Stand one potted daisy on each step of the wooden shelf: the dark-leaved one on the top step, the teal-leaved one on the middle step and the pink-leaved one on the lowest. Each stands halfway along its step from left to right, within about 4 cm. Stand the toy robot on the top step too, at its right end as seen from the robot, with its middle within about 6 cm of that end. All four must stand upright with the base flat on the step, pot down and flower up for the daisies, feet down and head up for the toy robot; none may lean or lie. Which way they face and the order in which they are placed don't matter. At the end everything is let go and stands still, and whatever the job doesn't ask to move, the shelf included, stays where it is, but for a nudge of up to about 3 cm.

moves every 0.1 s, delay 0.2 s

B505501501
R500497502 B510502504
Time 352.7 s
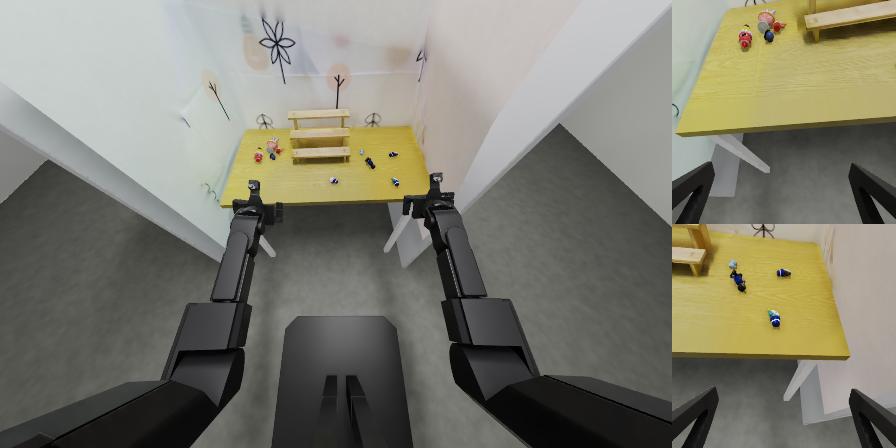C560 R574628352507550586599488499099e580607234 L440634350490556583599515502099e434607233

R500497502 B514503506
R500497502 B518503507
B519504507
B520505507
B520505507
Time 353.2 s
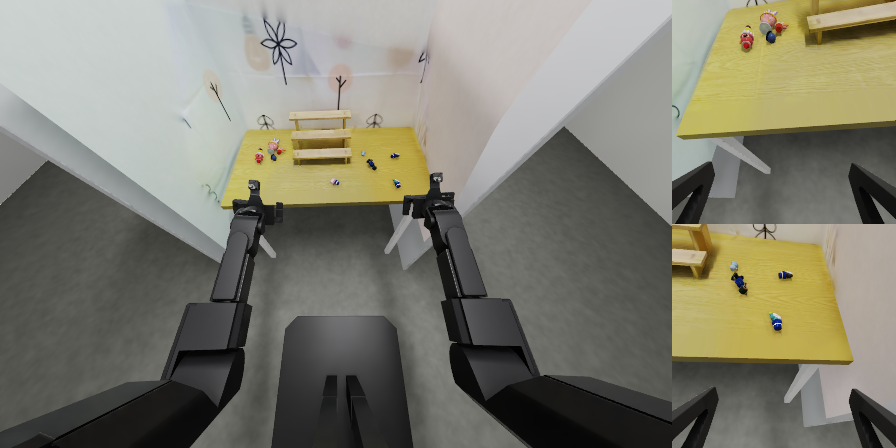C560 R574628353507550586599488499100e580607235 L440634351490556583599515502099e434607234

B520506507
B520506508
B520506508
B520505508
B520505507
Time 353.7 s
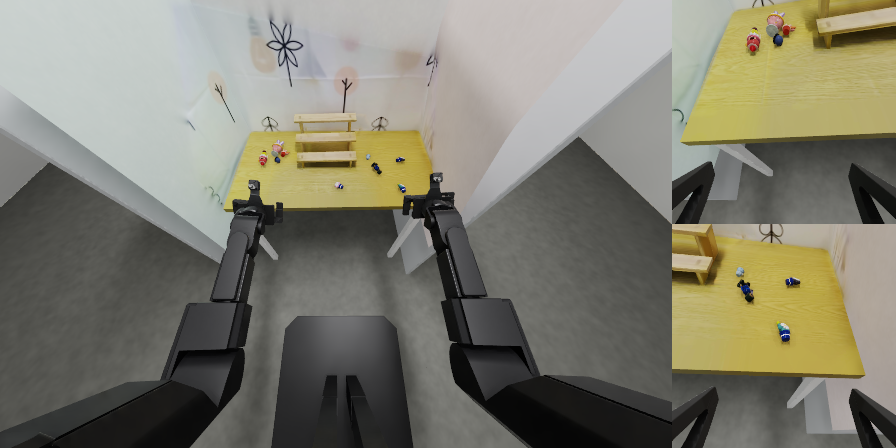C560 R572628351506550586599488500100e579608233 L437634347489556582599515503099e434608230

B520505507
B519505507
B519505507
B519506507
B520506507
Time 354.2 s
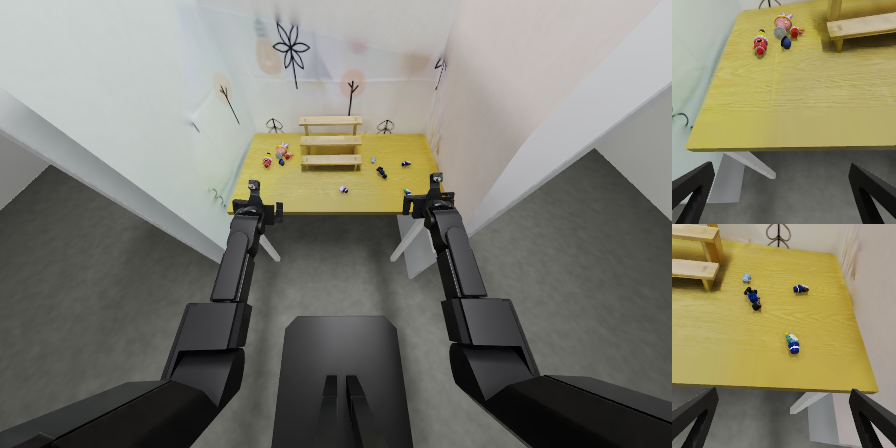C560 R572627351506550586599488500100e580606232 L438633347489556582599515503099e434606230

B520506507
B520505508
B520505508
B520505508
B520505507
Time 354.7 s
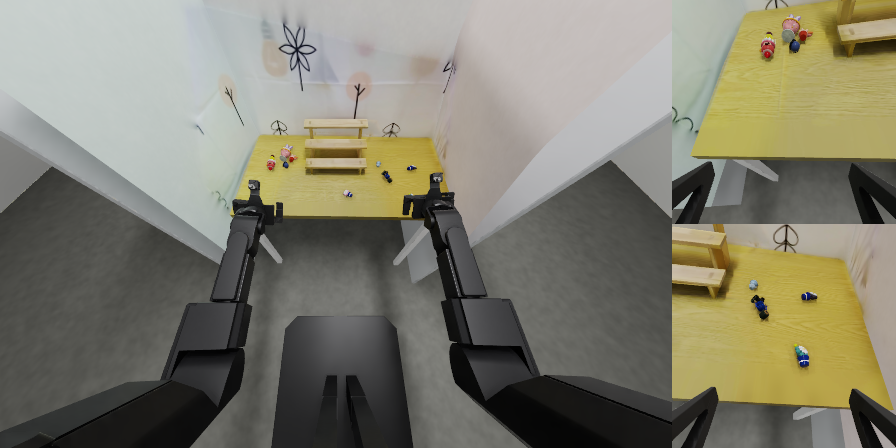C560 R570628352506550586599488500100e577608233 L436634348489556582599515502099e431608231

B520505507
B520505507
B520506507
B519506507
B519506507
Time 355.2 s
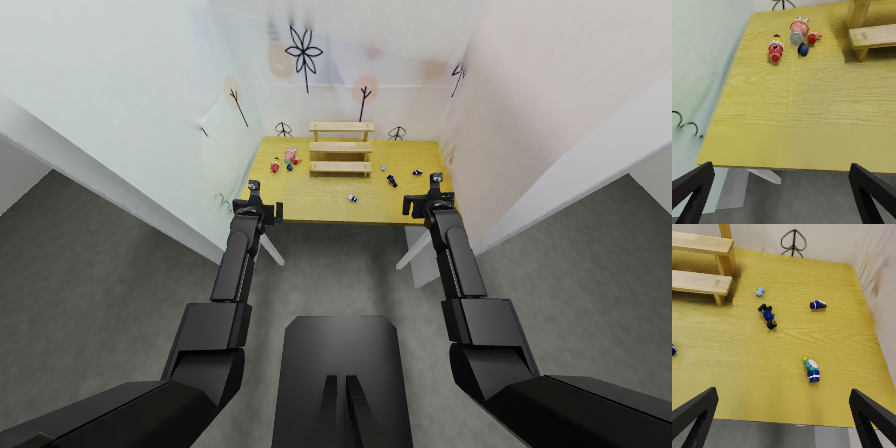C560 R569626352506550586599488500100e576606233 L435633348489556582599515502099e430606231

B519505508
B520505508
B520505507
B520505507
B520505507
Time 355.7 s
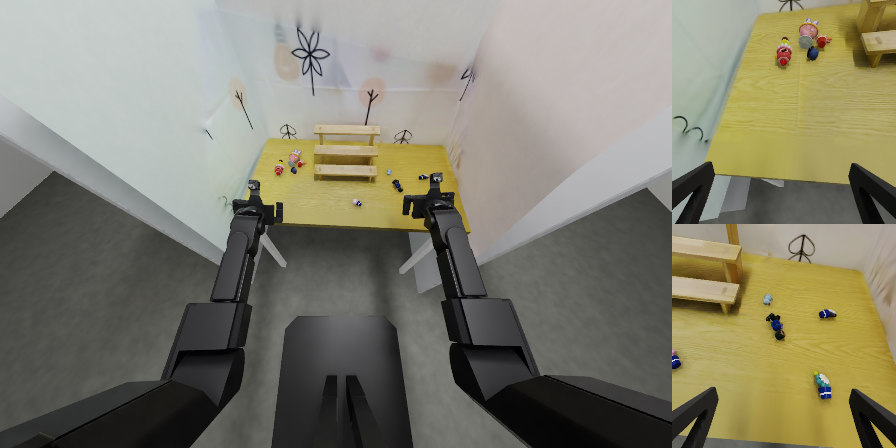C559 R568626355506550586599488500100e576606236 L434633351489556582599515503099e430606234

B520505507
B520506507
B520506508
B520506508
B520505508
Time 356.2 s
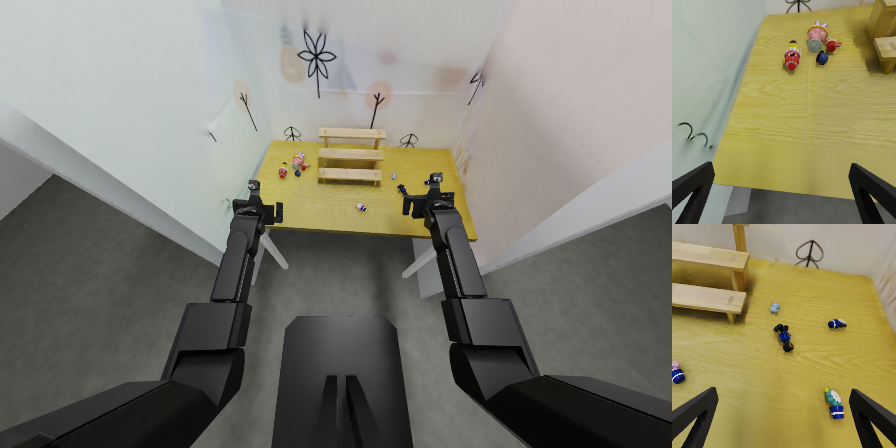C560 R572627351506550586599488500100e579607233 L438634348489556582599515502099e433607231

B520505507
B519505507
B519505507
B519505507
B520505508
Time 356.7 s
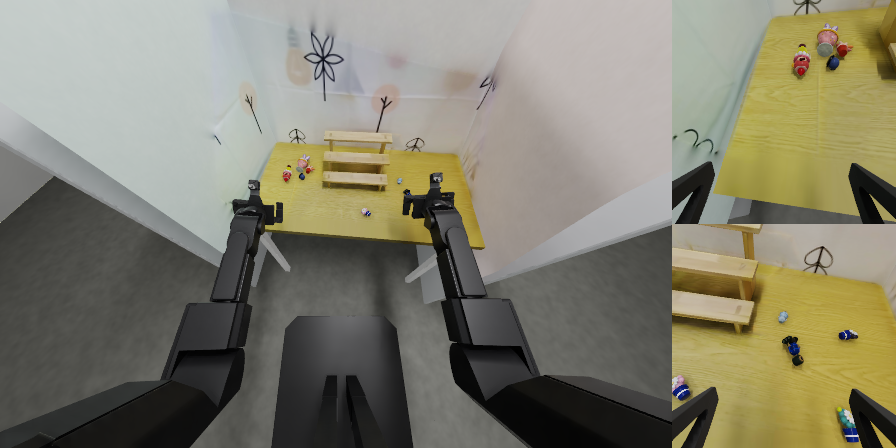C560 R572627351506550586599488500100e579607233 L438633347489556582599515503099e434607230

B520505508
B520505507
B520506507
B520506507
B520506507
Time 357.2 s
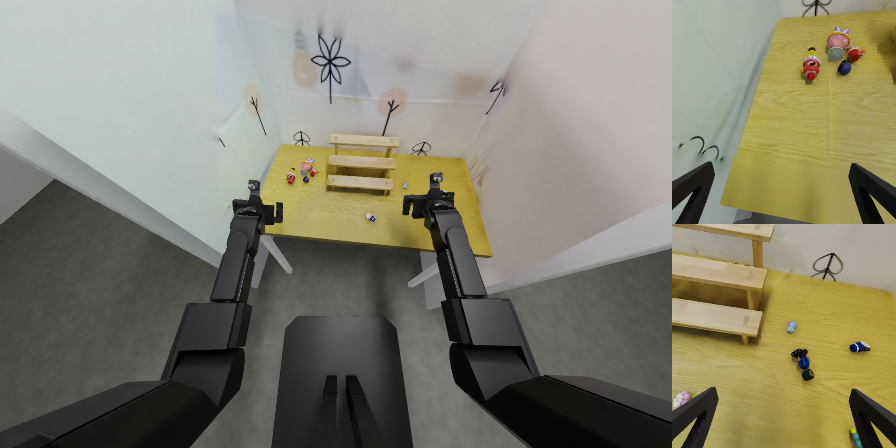C560 R569627353506550586599488500100e577607235 L435634349489556582599515503099e431607232

B520505507
B520505508
B520505508
B520505508
B520505507
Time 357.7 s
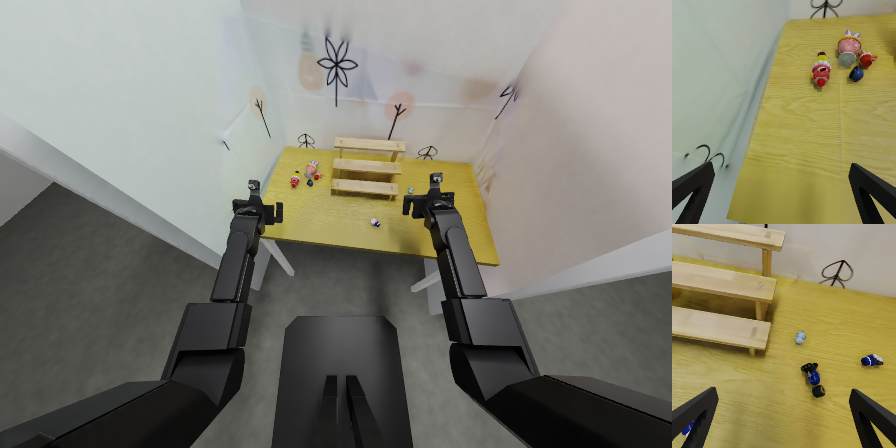C560 R572629349506550586599488499100e578609231 L438636346490556582599515502099e433609229

B520505507
B520505507
B520505507
B515504505
B510503503
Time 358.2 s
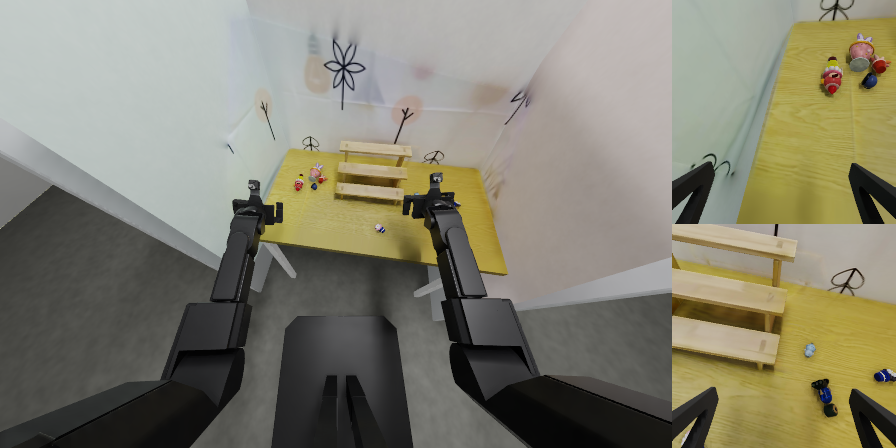C560 R572626352505550586599488501100e580606233 L438632347488556582599515503099e435606230

B506503501
hold
hold
hold
R502500495 L502500495 B506503500
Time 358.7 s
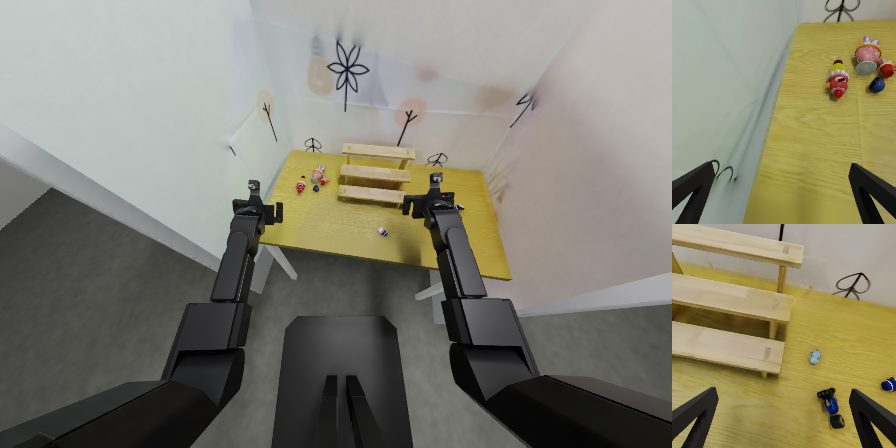C560 R572627348506550586599488500100e579607229 L438633344489556582599515503099e434607227

R503500490 L503500491 B510504500
R504499487 L505500486 B515506501
R506502484 L506501485 B518507501
R509502485 L507500486 B519508500
R511500485 L506500486 B519508500
R511500485 L506500485 B519508500
R510500485 L507501484 B519508500
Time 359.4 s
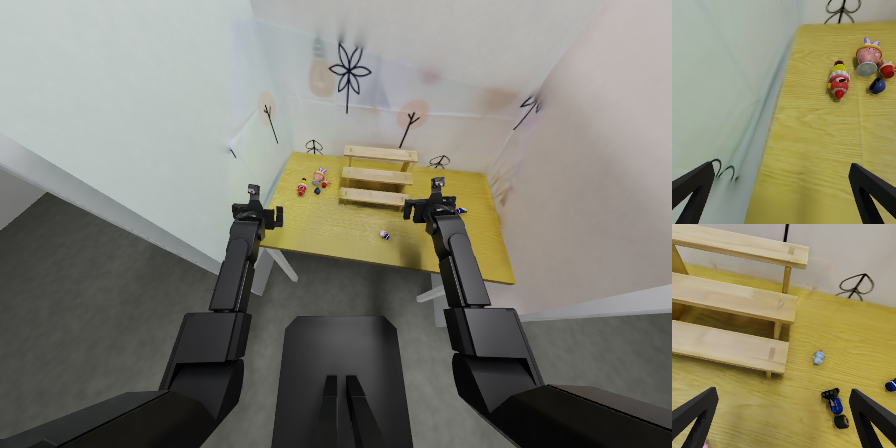C560 R569626346506550586599489500100e576606227 L436632343490555583599515502099e430606226

R510501484 L508500485 B519508500
R510500484 L508500486 B519508500
R510501484 L508501486 B519507500
R509500485 L508501485 B519507500
R510500485 L509501484 B520507500
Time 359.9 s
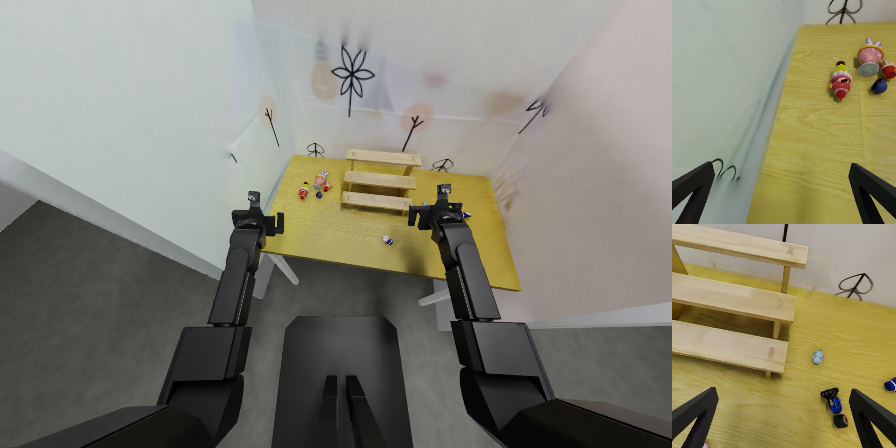C560 R575627340505550586599489501100e582607221 L441633336488555583599515504099e436607218

R510500485 L509501485 B520508500
R510500485 L509500486 B520508500
R509500485 L509500486 B520508500
R509499485 L509500485 B519508500
R509500484 L509501485 B519508500
